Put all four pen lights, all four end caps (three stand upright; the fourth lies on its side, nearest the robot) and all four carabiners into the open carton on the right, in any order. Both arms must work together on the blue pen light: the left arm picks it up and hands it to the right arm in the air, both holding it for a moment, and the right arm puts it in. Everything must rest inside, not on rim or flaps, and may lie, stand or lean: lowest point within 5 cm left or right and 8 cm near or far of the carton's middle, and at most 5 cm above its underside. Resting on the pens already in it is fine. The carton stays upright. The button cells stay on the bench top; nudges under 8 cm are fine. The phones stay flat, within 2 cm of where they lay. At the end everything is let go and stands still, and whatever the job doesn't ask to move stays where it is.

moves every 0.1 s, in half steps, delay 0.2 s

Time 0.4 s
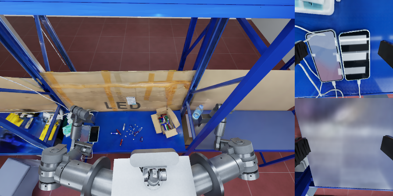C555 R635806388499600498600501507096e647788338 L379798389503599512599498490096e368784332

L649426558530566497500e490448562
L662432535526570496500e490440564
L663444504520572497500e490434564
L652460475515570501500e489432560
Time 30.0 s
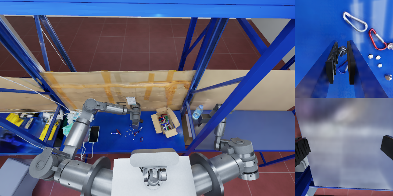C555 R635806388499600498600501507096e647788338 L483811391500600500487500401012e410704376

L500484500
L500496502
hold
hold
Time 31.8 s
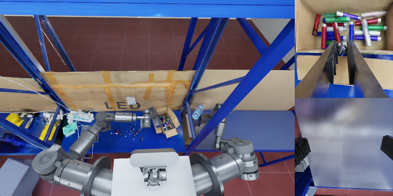C555 R635806388499600498600501507096e647788338 L537798397543587524534509406011e425731365

L531496503494482485500e515534476
L516500500496490491500e509518486
L506500501e501506496
hold
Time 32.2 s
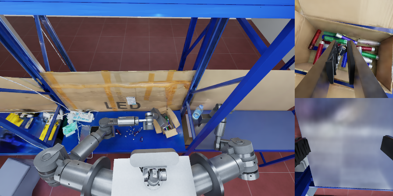C555 R635806388499600498600501507096e647788338 L546796399550581530550500414011e429740360

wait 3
L500510500
L500520500
L500524498
L500524498
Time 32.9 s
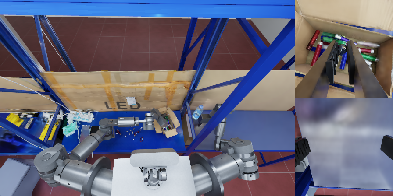C555 R635806388499600498600501507096e647788338 L547798399551581530551499414011e429742359

L500524500
L500526500
L500524500
L500524500
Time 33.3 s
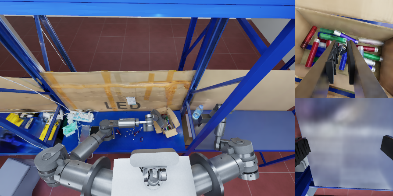C555 R635806388499600498600501507096e647788338 L547803399551581530551499414011e429744357

L500524498
L500524498e500500500
L500522500e500496502
L498516502
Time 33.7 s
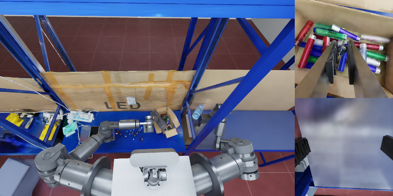C555 R635806388499600498600501507096e647788338 L547808399551581530551499414011e430746356

L498512500
L498508500
L500504500500500502516
L500502500500500502516
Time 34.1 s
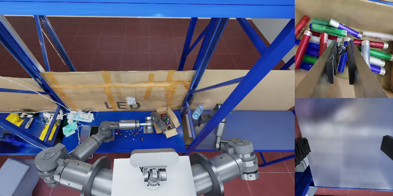C555 R635806388499600498600501507096e647788338 L547811399551581530551499414011e430746356

hold
hold
hold
hold
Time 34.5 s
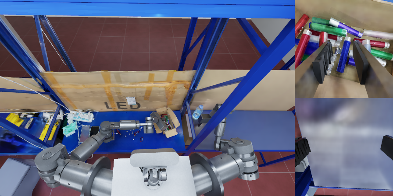C555 R635806388499600498600501507096e647788338 L547812399550581530551500414027e430746356

L500488500
L500478500
L500474500
L500474500
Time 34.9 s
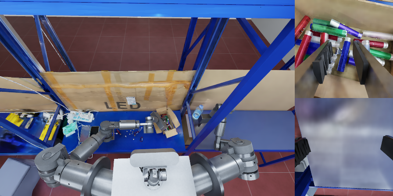C555 R635806388499600498600501507096e647788338 L547810399550581530551500414027e430745356

L500474502
L500474502
L500474500
L502474500
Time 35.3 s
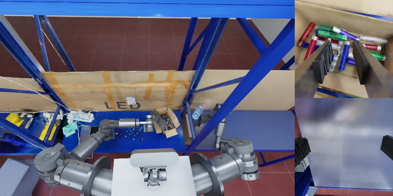C555 R635806388499600498600501507096e647788338 L547804399550581530551500414027e430743358

L502474500
L500474500e495480513
L500474502e495478513
L500474502
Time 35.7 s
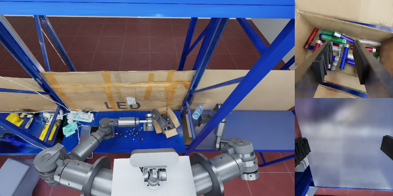C555 R635806388499600498600501507096e647788338 L547799399550581530551500414027e429740360

L500474500
L500474500
L500486500
hold
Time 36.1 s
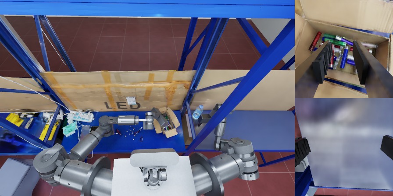C555 R635806388499600498600501507096e647788338 L547793399550581530551500414027e429736361

hold
hold
L484508504499502504500e491498506
L439526510498508517500e472486521
L380542515495514534500e449470536
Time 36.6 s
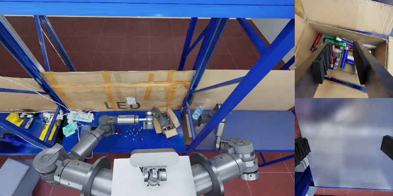C555 R635806388499600498600501507096e647788338 L546793399550581530551500414027e428735363

L335548513492518545500e432458544
L306546505486522548500e420452545
L297534493480522548500e417448540
L313518481477520542500e425452532
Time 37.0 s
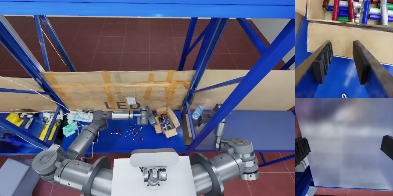C555 R635806388499600498600501507096e647788338 L517802400528594519538507408027e417728370

L352504481480518529500e439462522
L411500486488510517500e462476513
L469500497495502507500e489490505
hold
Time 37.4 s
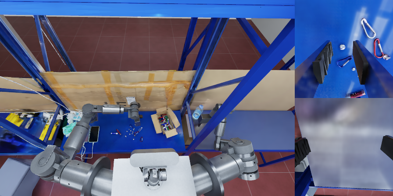C555 R635806388499600498600501507096e647788338 L480806396502600501523501403027e402720376

hold
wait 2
L500510500
L500522502
L500526500
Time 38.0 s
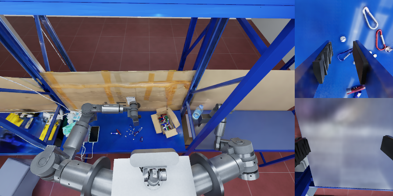C555 R635806388499600498600501507096e647788338 L478807395500600500522500403027e401719376

L500524498
L500524498
L500524500
L500524500
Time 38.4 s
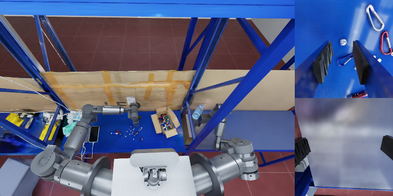C555 R635806388499600498600501507096e647788338 L478812396500600500522500403027e402722375

L500524498
L500524498
L500522500
L500514500
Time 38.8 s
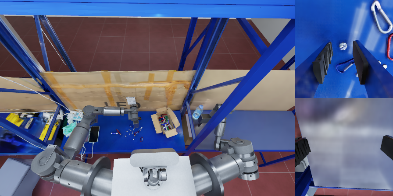C555 R635806388499600498600501507096e647788338 L478817396500600500522500403027e402724375

L500510498
L500512498
L500510500
L500506500
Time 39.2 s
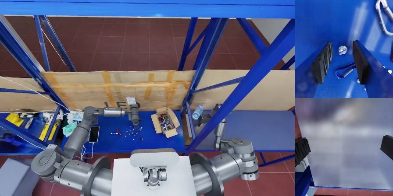C555 R635806388499600498600501507096e647788338 L478820396500600500522500403027e403726374

L500502500500500500483
L500500500500500500483
L500500500500500500495
hold
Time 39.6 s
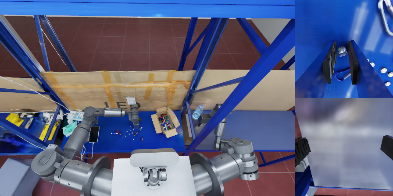C555 R635806388499600498600501507096e647788338 L478821396500600500522500403014e403727374

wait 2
L500490500
L500478500
L500474500
L500474500
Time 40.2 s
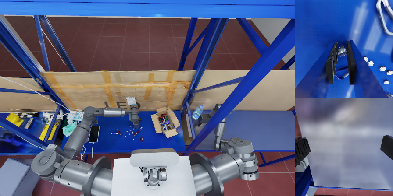C555 R635806388499600498600501507096e647788338 L478820395500600500522500403012e403726374

L500474500
L500474502
L500486502
hold
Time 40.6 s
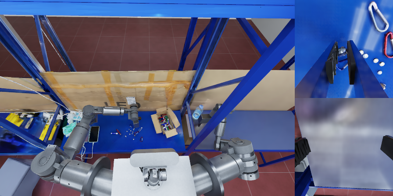C555 R635806388499600498600501507096e647788338 L478814395500600500522500403012e402723375

hold
hold
L519496504503498495500e506504499
L574488518511492485500e527516492
L637476526520486471500e553530482
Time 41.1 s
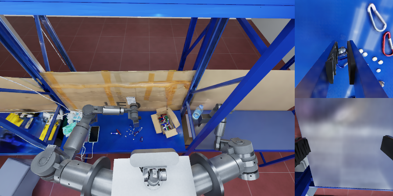C555 R635806388499600498600501507096e647788338 L479813396501600501523501403012e403723375

L682460522524482460500e567538472
L698444514520478452500e578542464
L694432503516478451500e577544458
L669432492510480455500e572540457
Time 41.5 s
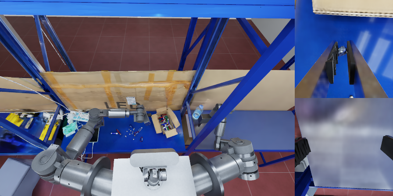C555 R635806388499600498600501507096e647788338 L512805402525595518536508407011e414729370

L628442485504484462500e553530463
L571464488501492479500e532518476
L525488494501498494500e512506491
L504500499
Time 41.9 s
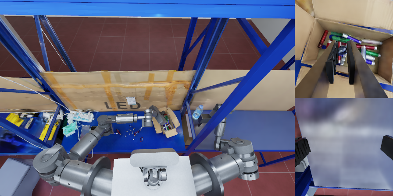C555 R635806388499600498600501507096e647788338 L544791401550582530550501414011e427736363

hold
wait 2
L500512500
L500522500
L500524498
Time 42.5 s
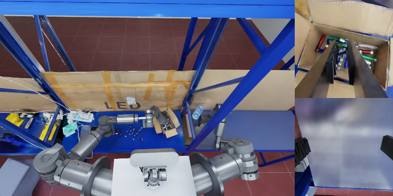C555 R635806388499600498600501507096e647788338 L546791401551581530551500414011e428737362

L500524500
L500526500
L500526498
L500526500
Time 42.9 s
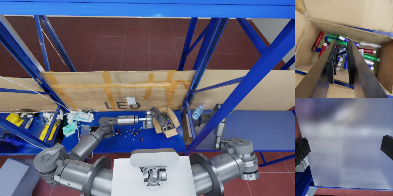C555 R635806388499600498600501507096e647788338 L546796401551581530551500414011e428739360

L500526500
L500526498
L500526500
L500524500e498502500
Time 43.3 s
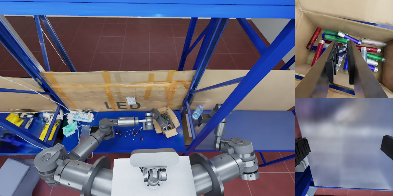C555 R635806388499600498600501507096e647788338 L546801401551581530551500414011e429742359

L500524498e498500500
L498524502
L498526500
L498522498
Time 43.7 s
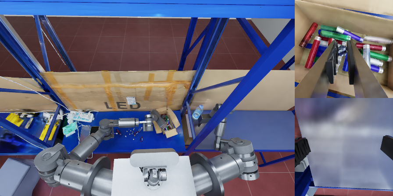C555 R635806388499600498600501507096e647788338 L546807401551581530551500414011e429743358

L500518500
L500512500
L500508498
L500504500500500500516
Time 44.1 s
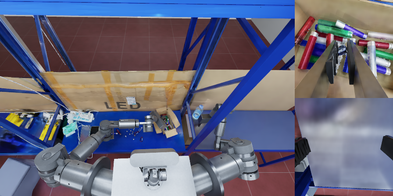C555 R635806388499600498600501507096e647788338 L546811401551581530551500414011e429745357

L500502500500500500516
hold
hold
hold
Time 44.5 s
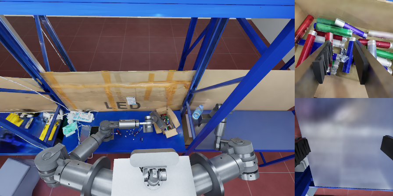C555 R635806388499600498600501507096e647788338 L546812401551581530551500414027e429745357

hold
L500488500
L500478500
L500474502
L500474502
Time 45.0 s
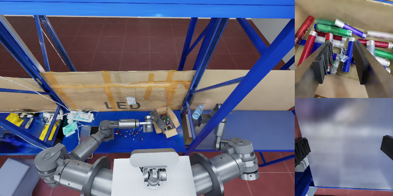C555 R635806388499600498600501507096e647788338 L546810401551581530551500414027e429745357

L500474502
L500474500
L500472500
L500472502e497476513
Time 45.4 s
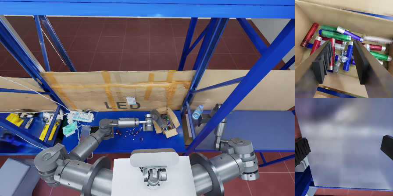C555 R635806388499600498600501507096e647788338 L546805401551581530551500414027e429742359

L500484502e498482511
L500496502
hold
hold
